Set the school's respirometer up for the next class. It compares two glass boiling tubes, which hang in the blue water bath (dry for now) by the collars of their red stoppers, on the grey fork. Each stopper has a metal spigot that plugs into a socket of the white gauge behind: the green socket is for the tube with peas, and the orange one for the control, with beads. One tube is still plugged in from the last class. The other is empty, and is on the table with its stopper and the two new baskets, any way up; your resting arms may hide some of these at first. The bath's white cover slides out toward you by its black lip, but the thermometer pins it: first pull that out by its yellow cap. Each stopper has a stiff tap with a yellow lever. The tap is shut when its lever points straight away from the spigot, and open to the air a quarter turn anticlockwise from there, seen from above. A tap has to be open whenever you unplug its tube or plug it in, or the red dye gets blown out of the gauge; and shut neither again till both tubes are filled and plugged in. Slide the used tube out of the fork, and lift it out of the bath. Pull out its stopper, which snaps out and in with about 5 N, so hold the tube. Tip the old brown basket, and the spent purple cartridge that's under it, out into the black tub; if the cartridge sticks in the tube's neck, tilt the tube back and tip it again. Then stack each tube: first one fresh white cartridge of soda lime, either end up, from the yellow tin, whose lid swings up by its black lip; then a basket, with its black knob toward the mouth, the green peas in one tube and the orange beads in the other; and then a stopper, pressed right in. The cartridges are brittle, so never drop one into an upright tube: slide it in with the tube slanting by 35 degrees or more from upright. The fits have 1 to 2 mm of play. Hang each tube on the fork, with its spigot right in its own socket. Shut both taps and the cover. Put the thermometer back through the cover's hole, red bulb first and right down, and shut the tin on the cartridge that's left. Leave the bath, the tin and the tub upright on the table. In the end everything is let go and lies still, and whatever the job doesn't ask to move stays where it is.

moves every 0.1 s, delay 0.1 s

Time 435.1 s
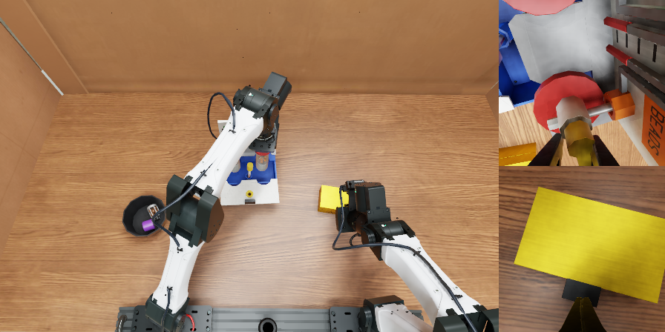C563 R567711323495586550600501508000 L511687364511596524515474595020

L499495500502508502500
L499495500503515504500
L498495501504522506500
L497496501504526507500
L497496502505528507500
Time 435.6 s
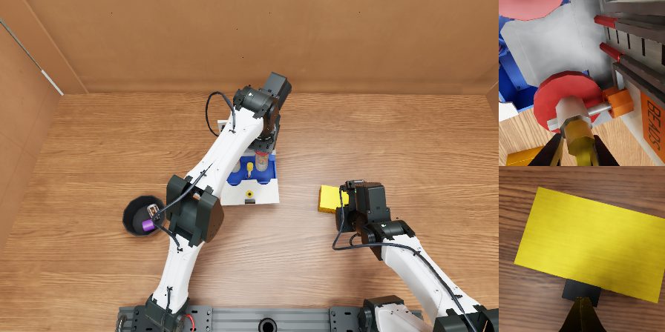C563 R567711323495586550600501508000 L510687364511596524528474593019

L496496502505528508500
L496497502504528508500
L496505502502528509500
L496511503501527510500
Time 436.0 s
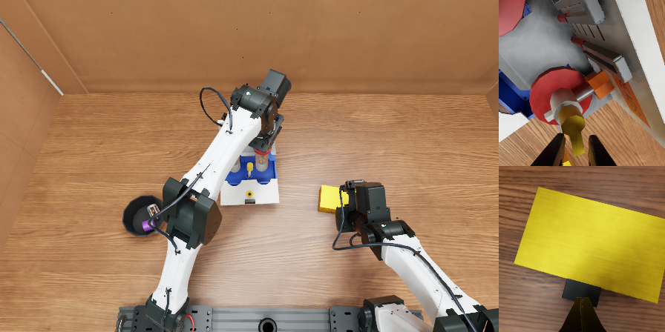C563 R567711323495586550600501508000 L510684364513595527552470580017

L496511503501527510500
L495511503501527509500
L494512504501527509500
L493512504501527510500
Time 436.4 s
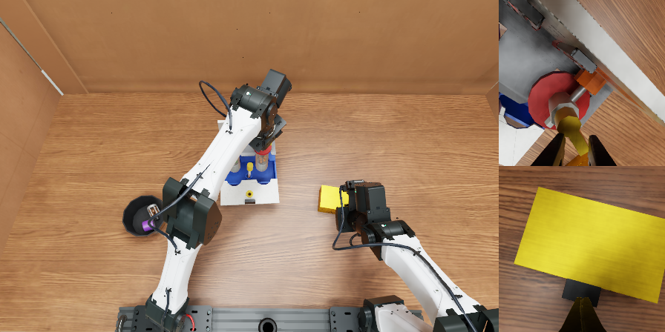C563 R567711323495586550600501508000 L510684364512595527573473563017

L492512504501527510500
L493513504502534512500
L493513504503542514500
L494514503504553517500
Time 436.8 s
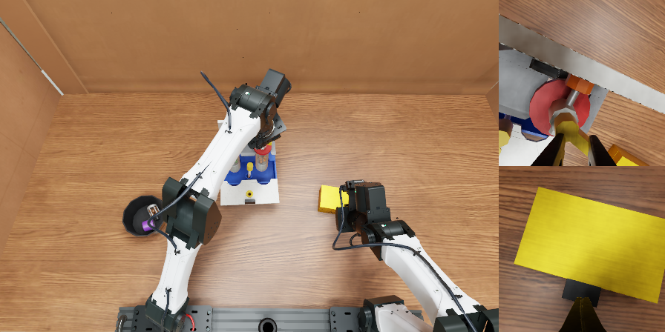C563 R567711323495586550600501508000 L509684364512595528590478538017

L494514503505561520500
L495514502505560519500
L495514502504556518500
L496514502502540512500
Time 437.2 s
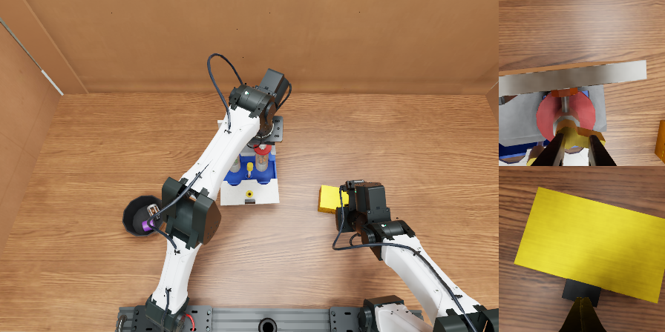C563 R567711323495586550600501508000 L508684365512595528598492484017

L497514502500527508500
L497514502498515504500
L497513502498509502500
L497513502497505501500
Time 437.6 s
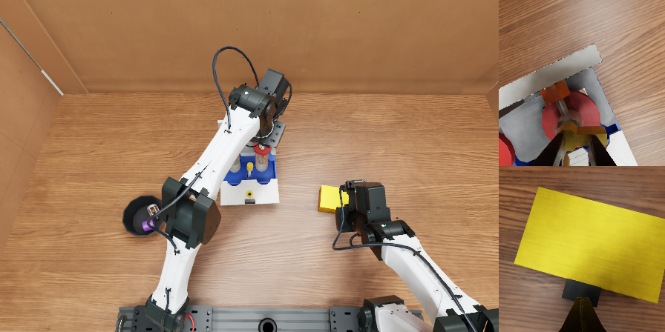C563 R567711323495586550600501508000 L508684365512595528591501458017

L497513502497503501500
L497513502497502500500
L497513502496501500500
L497513502496500500500
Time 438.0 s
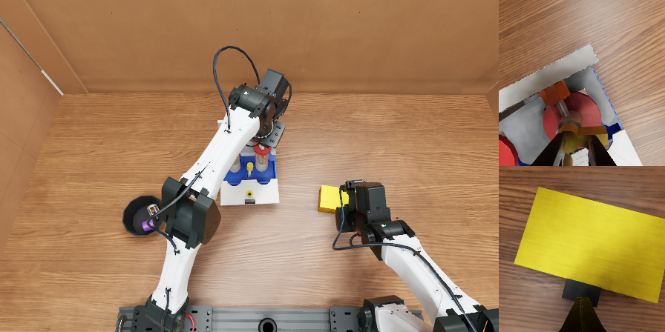C563 R567711323495586550600501508000 L508684366512595528589502455017

L498512501497500500500
L498512501
L498512501497500502500
L498512501497500502500
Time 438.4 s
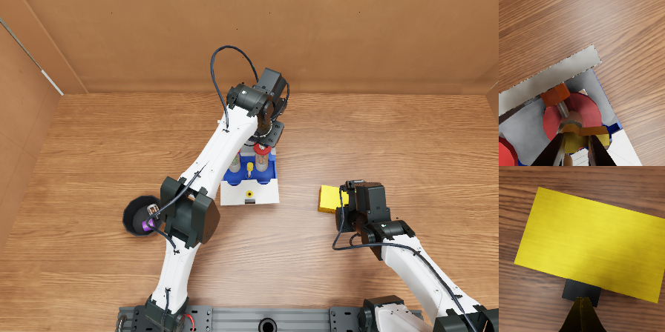C563 R567711323495586550600501508000 L507684366514595527589500454017

L498511501
L499511501
L499511501
L499510501
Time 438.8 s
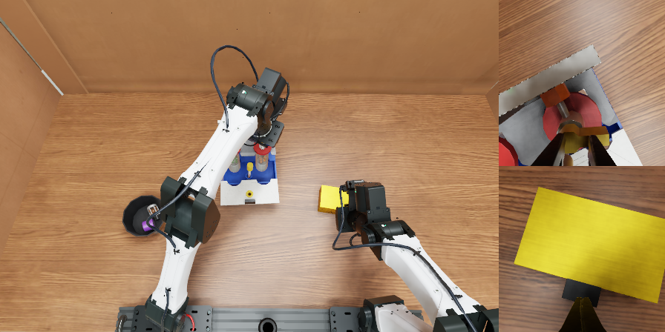C563 R567711323495586550600501508000 L507684366514595527589500454017

L499511501
L499510501
L499510501
L499510501
L499510501
L499510501
L499510501500510505500
L499511501501520508500
L499510501503531511500
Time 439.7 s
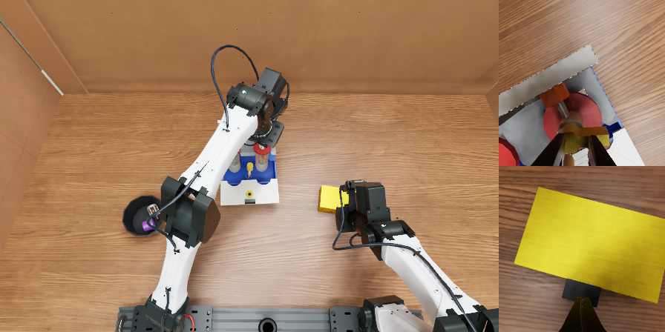C563 R567711323495586550600501508000 L507684366514595527587501450017

L499510501504538513500
L499510501503531511500
L499510500502523508500
L499510500500513505500
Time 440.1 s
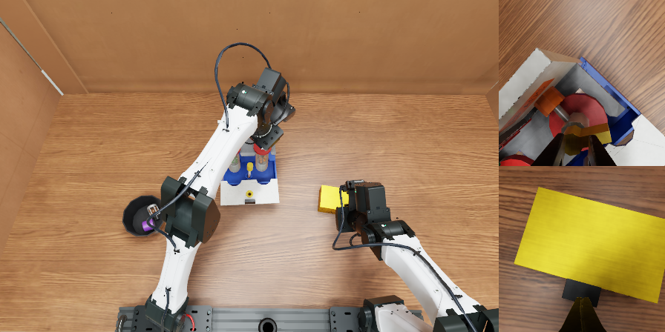C563 R567711323495586550600501508000 L507684366515595527567511427017

L499511500499507504500
L498511500499504503500
L498511500499502503500
L498511500498501503500
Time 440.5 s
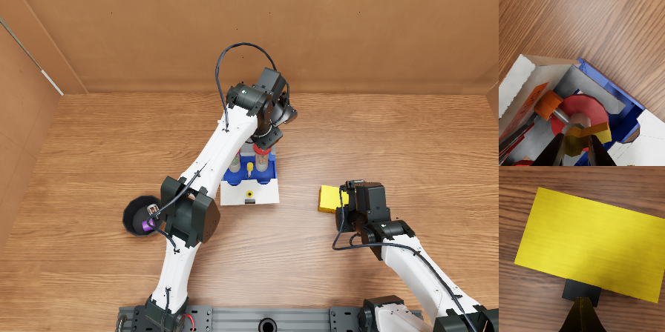C563 R567711323495586550600501508000 L508684366515595527561513421017

L498511500498500502500
L499510500
L498511500
L498511500
L498511500498500502500
L498511500498500503500
L498511500498500503500
L499510500
L502502497499500502500
L505495495500500502500
L505488491
L506480488
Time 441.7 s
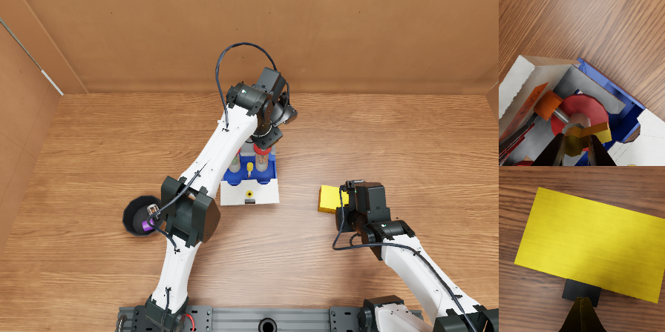C563 R567711323495586550600501508000 L507684366514595526560512421017

L505474489503497500513
L508467491505495497513
L509470493505488494507
L509473496504482493500
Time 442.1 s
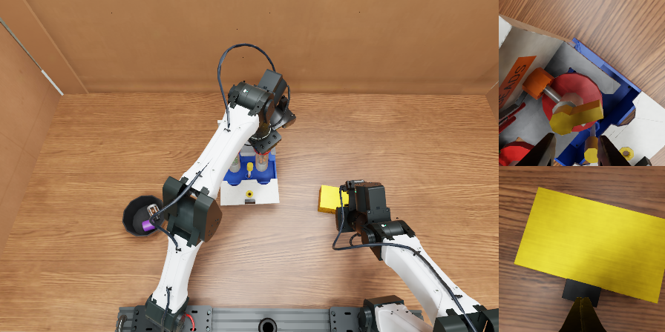C563 R567711323495586550600501508000 L505684363509597521562511422029

L508475497504477491500
L509474497505474490500
L509475497505472489500
L508475495504472489500
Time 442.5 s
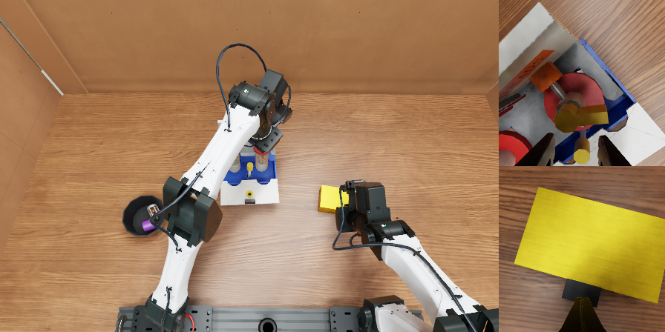C563 R567711323495586550600501508000 L505685363508597522578508437030

L507471495505471489500
L507467496506471489500
L507466495506471489500
L507465495507470488500
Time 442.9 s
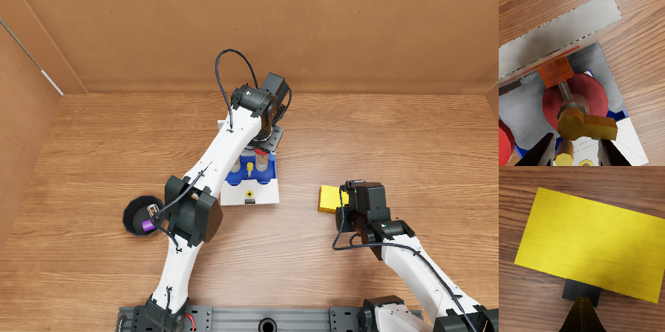C563 R567711323495586550600501508000 L505687362507597522592502461030

L507465496507470488500
L506463496507470488500
L506463496507470489500
L506463497507470489500
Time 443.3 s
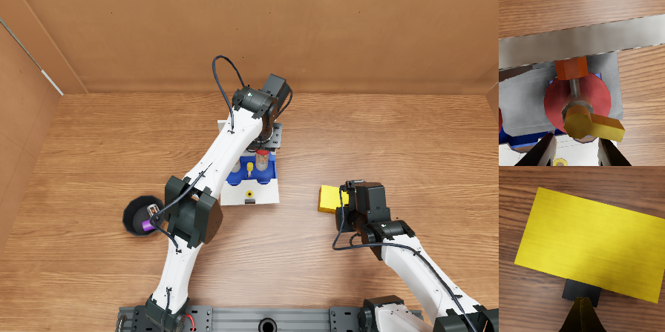C563 R567711323495586550600501508000 L506687361506597522599496489030

L506463498508470489500
L506463499508470489500
L506466499507470489500
L506468500507469489500
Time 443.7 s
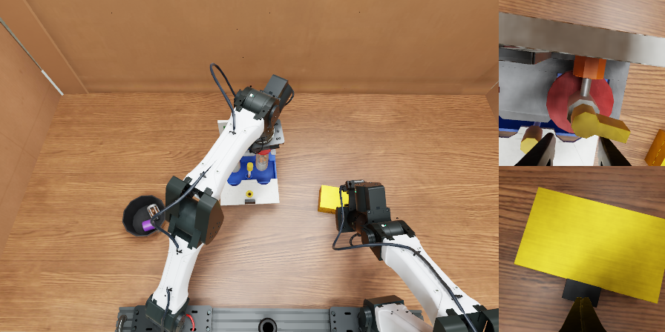C563 R567711323495586550600501508000 L506687361505597522598491518030

L505468500507469490500
L505468501507469490505
L505468501507469490505
L506469502507469490500
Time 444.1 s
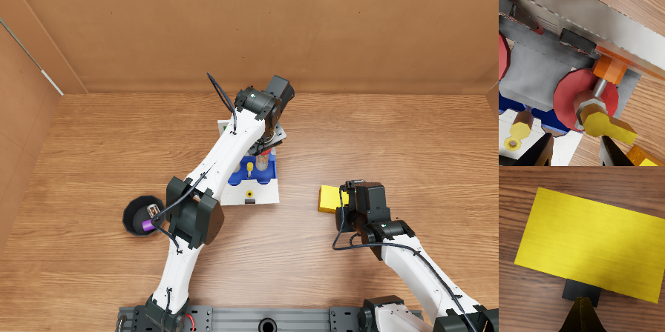C563 R567711323495586550600501508000 L507686360503597522588487546033

L505475503507472491500
L505481502506477493500
L506486500505481494500
L506487499504487495500
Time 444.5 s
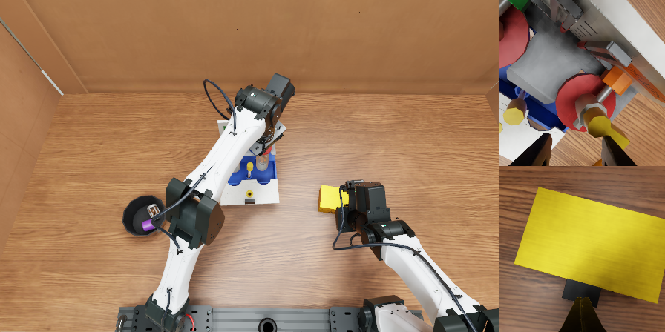C563 R567711323495586550600501508000 L507685361502597525573481566034

L503484500505490495500
L500480502506491494500
L500480501505494495500
L501480498505496496500
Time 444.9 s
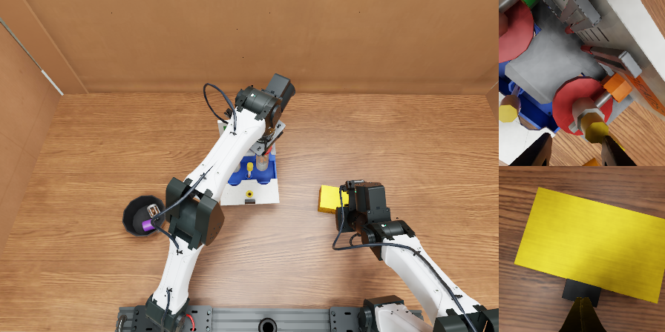C563 R567711323495586550600501508000 L507685362503597526565479573034

L501480498505497497500
L501480498504498497500
L501480498504498497500
L501480499505498497500
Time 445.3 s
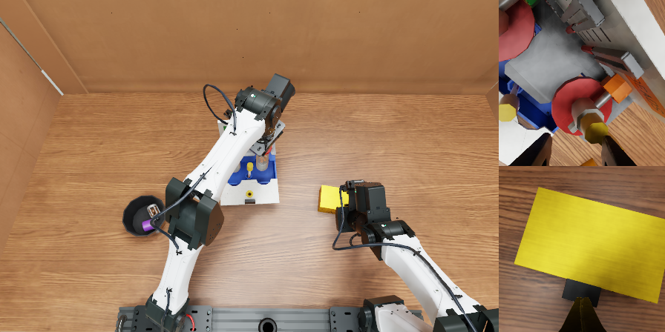C563 R567711323495586550600501508000 L507685362503597526564478574034

L501480499504498497500
L501481498504499498500
L501483499504500498500
L501486500504500498500
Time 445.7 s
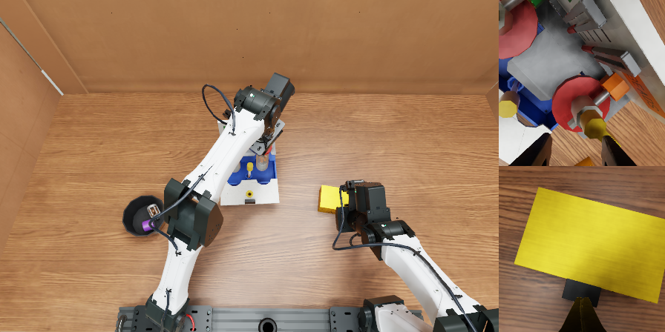C563 R567711323495586550600501508000 L507683361504596527562477575034

L502491500
L502498500
L502503500
L501504501
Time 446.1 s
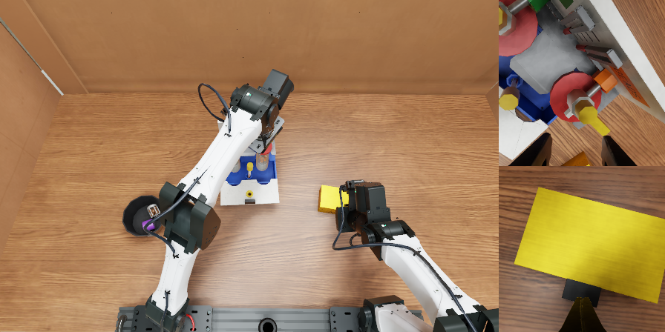C563 R567711323495586550600501508000 L507679361505595530562473574034

L500504500
L500505500
L500505499
L500504499
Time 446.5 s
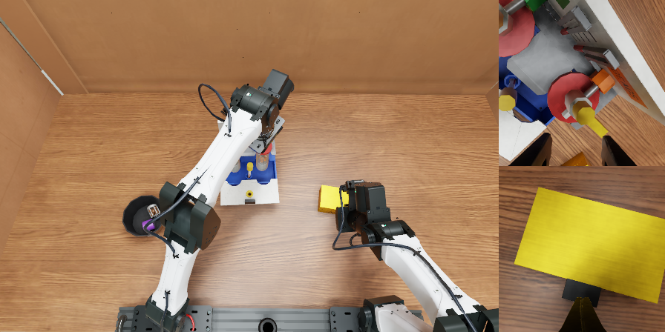C563 R567711323495586550600501508000 L507680362506595530562473574034

L500502500
hold
hold
L498498502499496497500
L497496504498491494500
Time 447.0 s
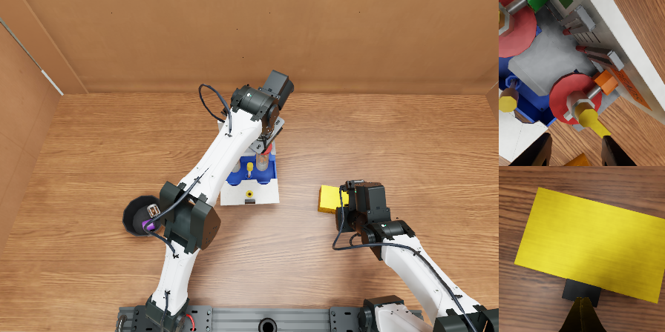C563 R567711323495586550600501508000 L507680362505595530561473574034

L499496503497485491500
L500496504496479488500
L501501503495476487500
L503503502494475486500
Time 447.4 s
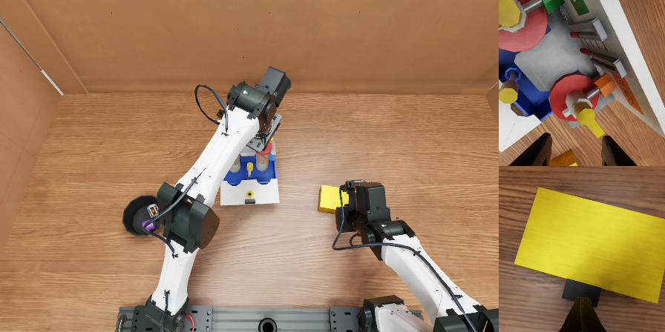C563 R567711323495586550600501508000 L506678362507595530549471582034

L503511502494475487500
L504516503493476489500
L504521504493482492500
L504522504494488495500
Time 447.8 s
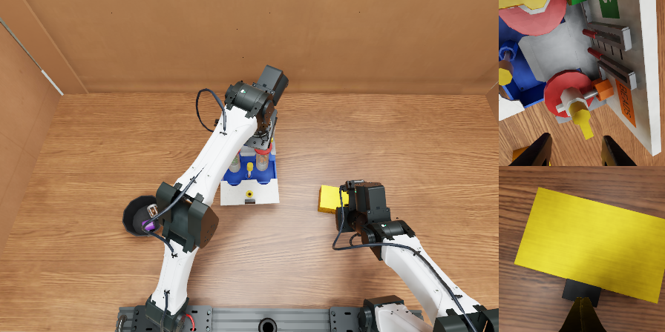C563 R567711323495586550600501508000 L507678362510595529525469592034

L504525506495493496500
L504526505494496498500
L503525503494498499500
L503524504495498499500
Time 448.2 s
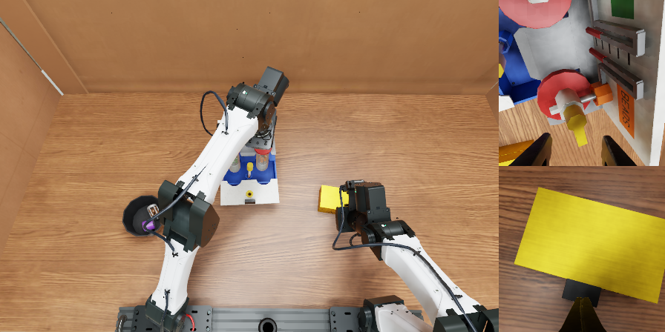C563 R567711323495586550600501508000 L508681364510595529517469594034

L503521504496499499500
L503520503496499499500
L502519503496500499500
L502518502495500499500
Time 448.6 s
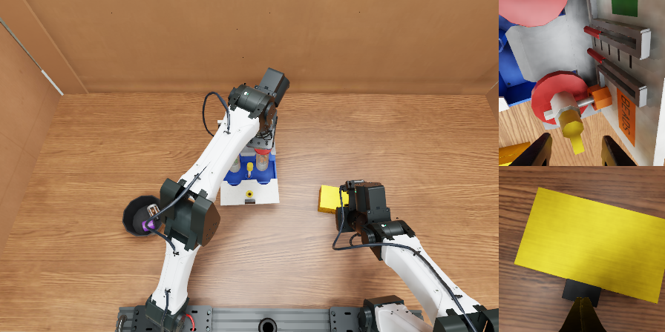C563 R567711323495586550600501508000 L509682365511595530516468593034

L502518501495500500500
L501517501495500499500
L501515500496500499500
L501513500496500499500
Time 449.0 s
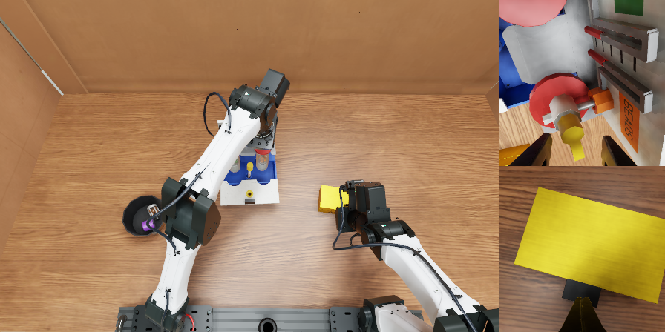C563 R567711323495586550600501508000 L509683366511595530516469594034

L501513500496500499500
L501511500496500499500
L501509500
L501504500
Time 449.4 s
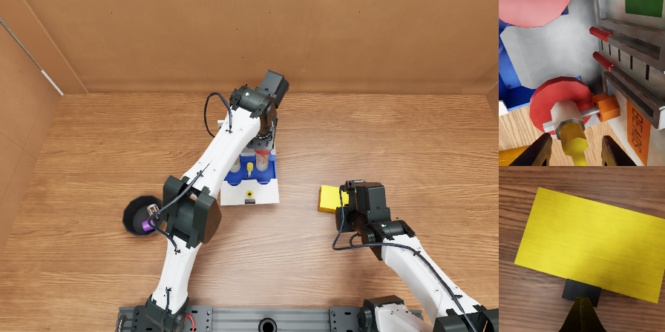C563 R567711323495586550600501508000 L509686366511596527516472595034

hold
L500497500
L500496501
L500496501
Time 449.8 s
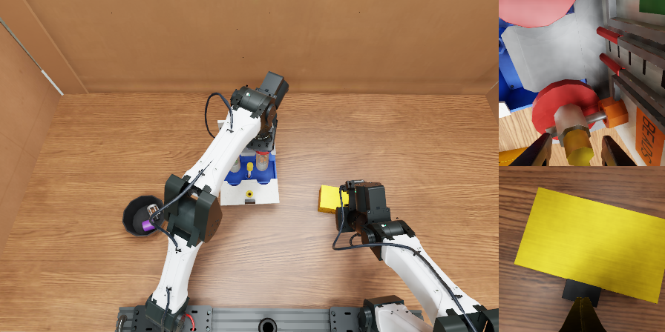C563 R567711323495586550600501508000 L509688365511596525516473595034

L500496501
L500497501
L500498501
L500498501
L500498501
L500498501
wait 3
L500499500501500500495
L500499500501500500495
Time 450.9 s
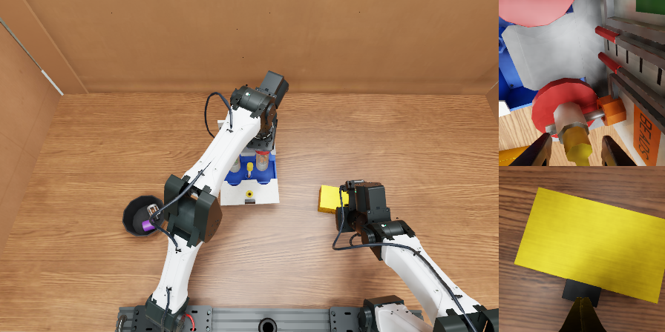C563 R567711323495586550600501508000 L509687365512596526516473595033

L499499500500500501494
L499500499500500501494
L499499499500500501494
L499500500500500501494
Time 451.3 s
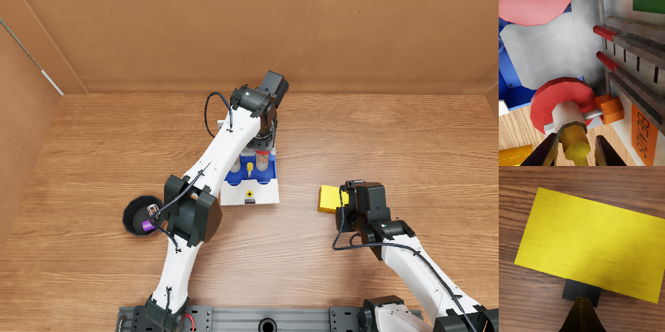C563 R567711323495586550600501508000 L509687365512596526516473595025

L499500500500500501494
L499500500500500501495
hold
hold
